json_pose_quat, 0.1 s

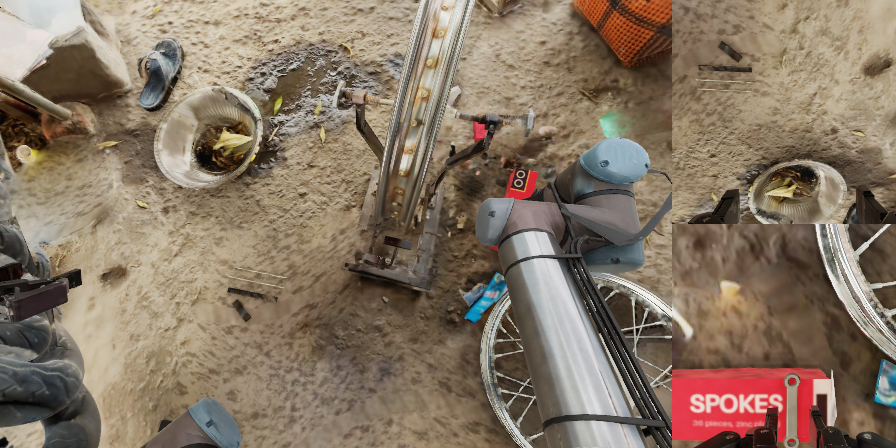R 628 -426 82, -5 1 -100, -98 21 5, 26. L 366 367 421, 47 3 -88, -2 100 2, 87. Camera 364 -80 845, 28 11 -95, 15 -99 -8
{"right": {"position": [0.628, -0.426, 0.082], "rotation": [0.019, 0.627, -0.778, -0.020], "gripper": 0.026}, "left": {"position": [0.366, 0.367, 0.421], "rotation": [0.244, -0.008, 0.970, 0.012], "gripper": 0.087}}

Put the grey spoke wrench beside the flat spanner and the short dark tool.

{"right": {"position": [0.628, -0.426, 0.072], "rotation": [0.019, 0.627, -0.779, -0.020]}}
